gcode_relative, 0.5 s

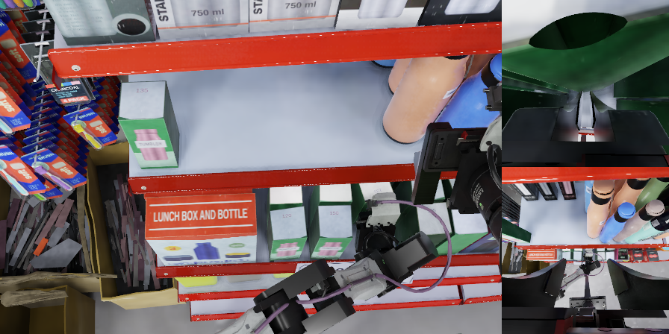R 240 -238 306, 86 -5 -51, -7 -100 -1, 87. L 328 -256 -265, 88 -1 -47, -2 -100 -1, 14. Camera 18 32 884, 38 -4 -93, -11 -99 0

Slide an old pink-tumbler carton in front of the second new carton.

T1 G91 G1 X0.0 Y0.0 Z0.0 A0.0 B0.0 C0.0 S87.0
T2 G91 G1 X0.9 Y0.0 Z-0.2
